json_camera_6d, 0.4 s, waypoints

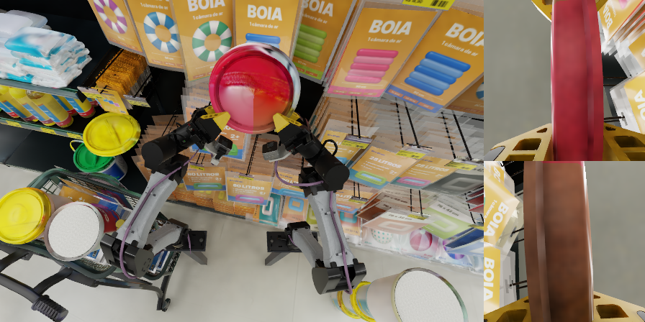R 84 -106 538, -71 -58 -39, -8 63 -78, 21. L -38 -112 545, 84 -38 -39, 8 -62 78, 25. Camera 1838, 2 -49 -87
{"right": {"position": [0.084, -0.106, 0.538], "rotation": [-0.697, 0.520, 0.493, -0.081, 0.626, -0.776], "gripper": 0.021}, "left": {"position": [-0.038, -0.112, 0.545], "rotation": [0.535, 0.691, 0.486, 0.085, -0.616, 0.783], "gripper": 0.025}}

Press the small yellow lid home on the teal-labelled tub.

{"right": {"position": [0.085, -0.106, 0.538], "rotation": [-0.697, 0.521, 0.492, -0.081, 0.625, -0.776], "gripper": 0.000}, "left": {"position": [-0.041, -0.115, 0.544], "rotation": [0.557, 0.674, 0.485, 0.082, -0.626, 0.776], "gripper": 0.000}}
